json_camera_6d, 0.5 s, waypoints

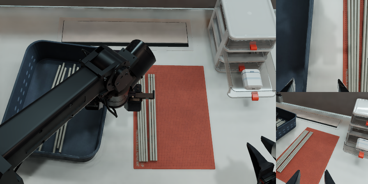R 229 102 691, -42 -60 68, 90 -35 25, 27. L -57 25 844, -8 22 97, 100 3 8, 49. Camera 861, 5 -49 -87
{"right": {"position": [0.229, 0.102, 0.691], "rotation": [-0.090, -0.722, -0.686, 0.902, -0.351, 0.251], "gripper": 0.027}, "left": {"position": [-0.057, 0.025, 0.844], "rotation": [0.011, -0.975, 0.223, 0.997, 0.029, 0.077], "gripper": 0.049}}

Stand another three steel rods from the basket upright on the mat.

{"right": {"position": [0.229, 0.102, 0.691], "rotation": [-0.089, -0.722, -0.686, 0.903, -0.350, 0.250], "gripper": 0.028}, "left": {"position": [-0.185, 0.009, 0.848], "rotation": [0.097, -0.851, 0.517, 0.993, 0.115, 0.002], "gripper": 0.051}}
